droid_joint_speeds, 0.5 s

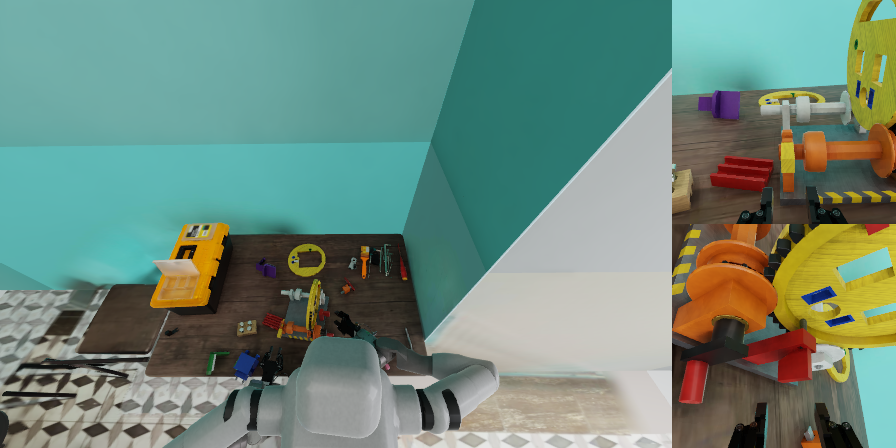R joints 30 53 -84 -125 -19 33 -4, 343 7 79, 65 62 -43, 58 -5 81, 40. L joints 54 56 33 -112 4 -48 57, 214 258 77, 99 -13 0, -13 -99 0, 27. Camera -48 -1 1192, 64 1 -77, 0 -100 -1

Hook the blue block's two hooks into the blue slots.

[-0.01, 0.05, 0.01, -0.02, 0.01, -0.03, -0.01, 0.44, 0.00, 0.00, 0.00, 0.00, 0.00, 0.00, 0.00, 0.60]
